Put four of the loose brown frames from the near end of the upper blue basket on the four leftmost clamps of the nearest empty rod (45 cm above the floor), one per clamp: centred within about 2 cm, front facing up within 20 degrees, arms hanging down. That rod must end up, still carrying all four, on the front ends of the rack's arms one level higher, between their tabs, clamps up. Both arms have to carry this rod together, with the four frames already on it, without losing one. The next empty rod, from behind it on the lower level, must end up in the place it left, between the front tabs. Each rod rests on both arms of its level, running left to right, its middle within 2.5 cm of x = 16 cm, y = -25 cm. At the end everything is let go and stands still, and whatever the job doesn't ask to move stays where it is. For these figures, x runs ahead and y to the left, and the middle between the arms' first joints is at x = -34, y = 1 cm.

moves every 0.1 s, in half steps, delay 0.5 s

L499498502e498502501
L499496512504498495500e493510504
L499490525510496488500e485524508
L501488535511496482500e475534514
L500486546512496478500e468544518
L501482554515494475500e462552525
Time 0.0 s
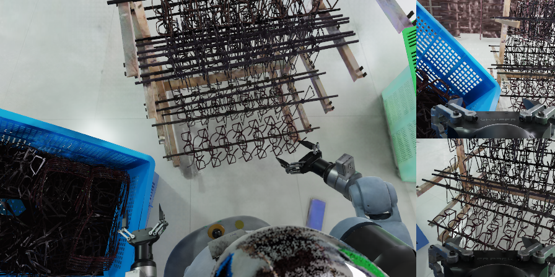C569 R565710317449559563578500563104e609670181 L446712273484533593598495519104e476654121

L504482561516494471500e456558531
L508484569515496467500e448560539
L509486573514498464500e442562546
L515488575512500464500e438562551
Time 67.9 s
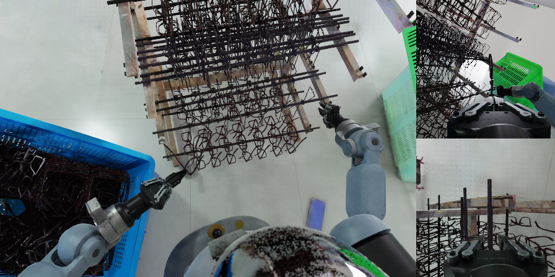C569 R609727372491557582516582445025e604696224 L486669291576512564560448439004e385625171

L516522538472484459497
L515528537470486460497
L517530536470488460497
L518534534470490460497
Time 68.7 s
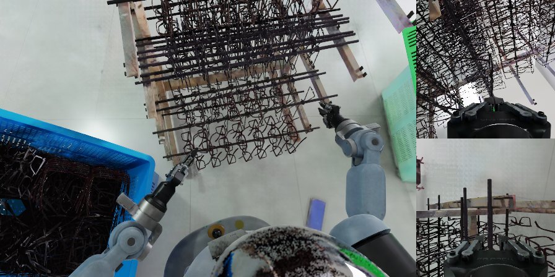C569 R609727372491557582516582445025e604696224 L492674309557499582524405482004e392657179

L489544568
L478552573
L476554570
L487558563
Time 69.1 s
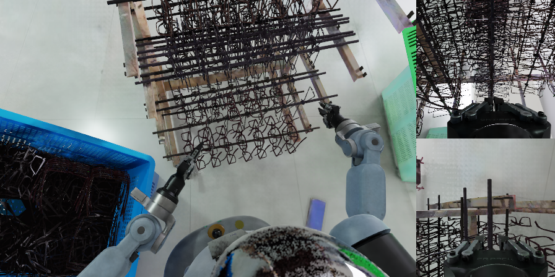C569 R609727372491557582516582445025e604696224 L495682318553504585498400505004e398669184

L497562557
L517554544
L528544535e538536529
L534532526e535532524
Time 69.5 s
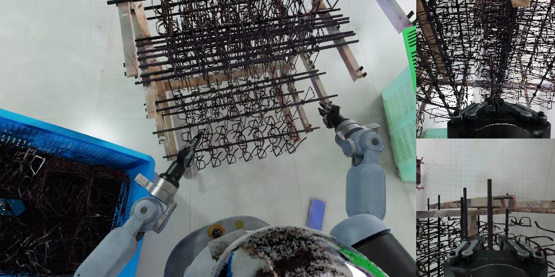C569 R609727372491557582516582445025e604696224 L492691331553503585497400506004e403677192

L530526521
L523520515
L517514513
L510510509
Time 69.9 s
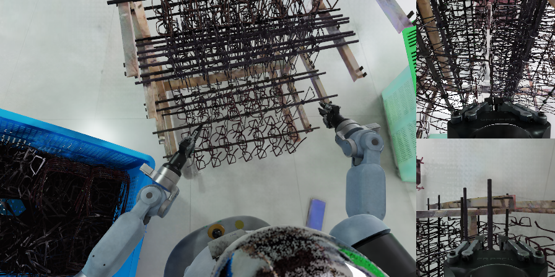C569 R609727372491557582516582445025e604696224 L495702341553503585497400505004e409684199

L505506505
hold
hold
hold
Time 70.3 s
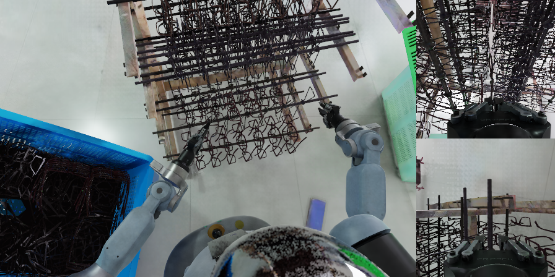C569 R609727372491557582516582445025e604696224 L500706344553503585497400506004e413688203

hold
L502506501
L502512501
L502516499
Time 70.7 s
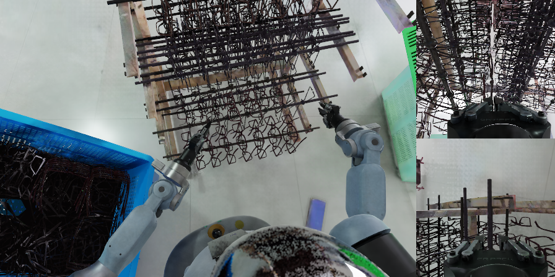C569 R609727372491557582516582445025e604696224 L501706345553503585497400506004e414689204

L502516499
L503512497
L501512498
L501512498
L501510498
L503504497
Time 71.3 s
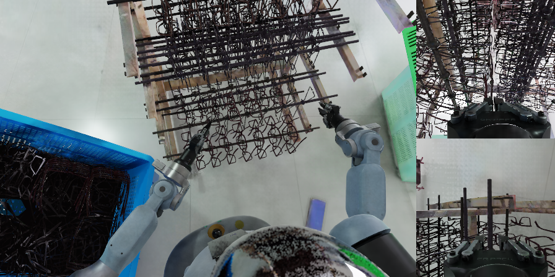C569 R609727372491557582516582445025e604696224 L501709345553503585497400506004e415689204

L503502497
hold
hold
L502502499499500502514
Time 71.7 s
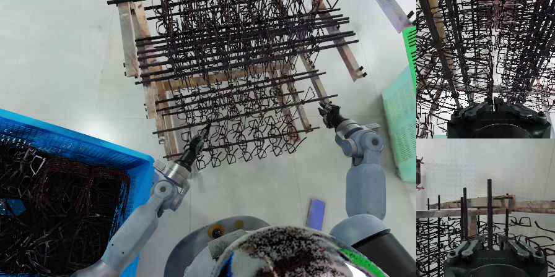C569 R609727372491557582516582445025e604696224 L501710345553503585497400506004e415689204

L502500499499500502510
L501500498500500500507
hold
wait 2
L495500495
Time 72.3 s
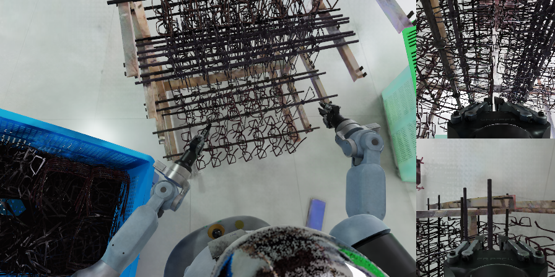C569 R609727372491557582516582445025e604696224 L501711345553504585498400506013e416689204

L491500489
L470498473504500507500
L453494460508500517500
L431490458516502531500
L421482462524504542500
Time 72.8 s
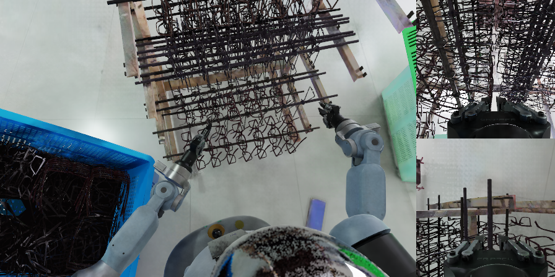C569 R609727372491557582516582445025e604696224 L501711344553504585498400506013e414689203

L419484463524504546500
L428480459523506546500
L436478455521510545500
L441476452523512546500
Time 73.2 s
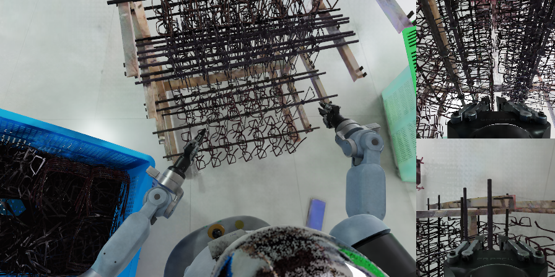C569 R609727372491557582516582445025e604696224 L493710337553505585511401499013e408683197

L446478450521514545500
L452480447519516545500
L455480446519516545500
L458482443517518544500
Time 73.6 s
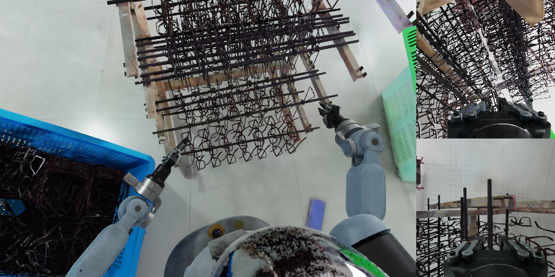C569 R609727372491557582516582445025e604696224 L477708328555510583543412482013e397669190

L461486437512522545500
L462488435512524545500
L464492434510524544500
L462494435510524544500
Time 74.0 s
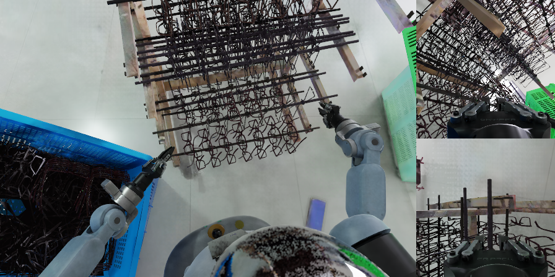C569 R609727372491557582516582445025e604696224 L467705317559517579567435464013e389652183

L461496431509526544500
L458502428505528543500
L458506428503528542500
L455508429503528542500
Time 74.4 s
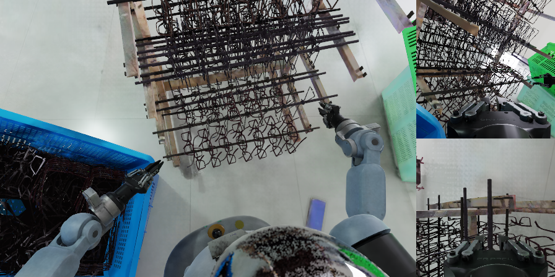C569 R609727372491557582516582445025e604696224 L459704302564532570576464447013e385635176

L451510424501530542500
L443512422497530541500
L439514421495530540500
L438512423495532540500
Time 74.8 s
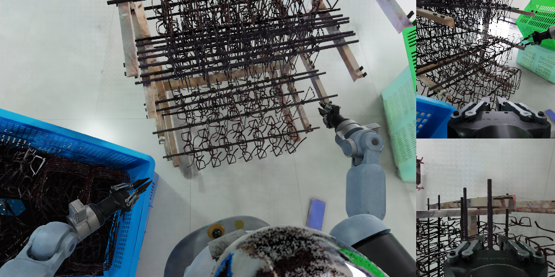C569 R609727372491557582516582445025e604696224 L450706286564551558571491430013e386618170

L433512421493532542500
L424512421491530541500e522434494
L422510422489530539500e523436498
L421510418487530540500
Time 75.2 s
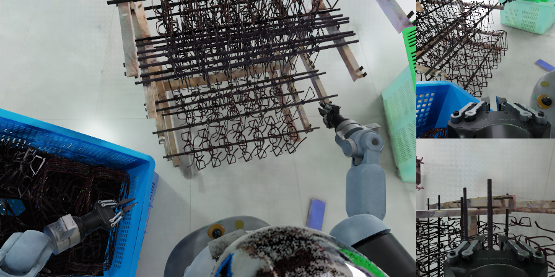C569 R609727372491557582516582445025e604696224 L438711269557570543553509416013e389604165

L416502421485530539500
L412496420481530538500
L407494424481530538500
L409492425482530536500
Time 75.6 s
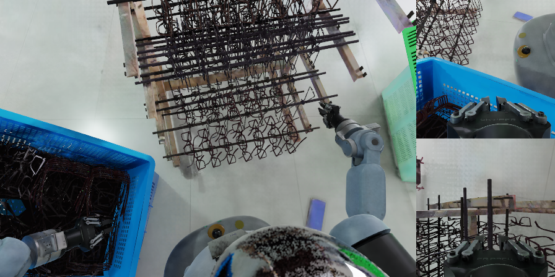C569 R609727372491557582516582445025e604696224 L421714251540588526528515405013e394591163

L441506444487518523500
L473520461493508510500
L495524474
L502520484
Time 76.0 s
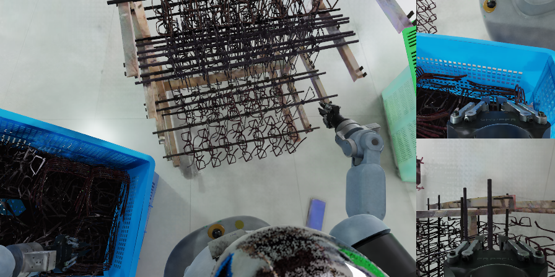C569 R609727372491557582516582445025e604696224 L401714234516598507502507400013e398582162

L502514492
L504508495
L501504498
hold
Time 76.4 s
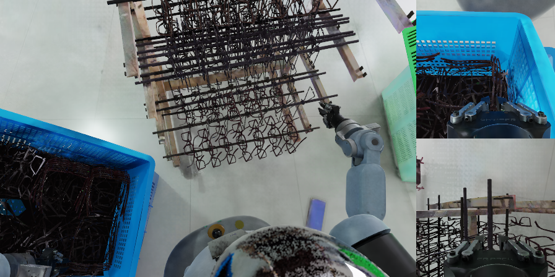C569 R609727372491557582516582445025e604696224 L392717225505600500492500400013e400578163

hold
hold
L501510502
L499518502
